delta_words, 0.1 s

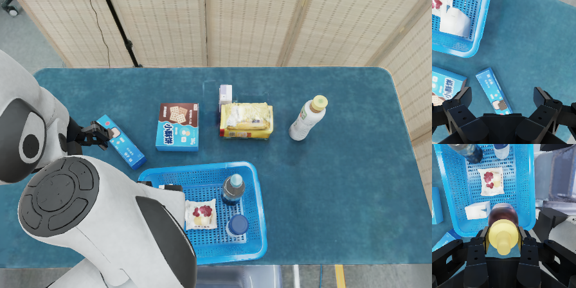R -127 545 42, 1 100 1, -2 1 -100, 36. L -304 581 204, 0 100 -1, -94 0 -33, 85. Camera 854, 1 93 36, 100 -1 0

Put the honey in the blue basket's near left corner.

R left 5 down 38 tipaway 0 close 36 L tipaway 0
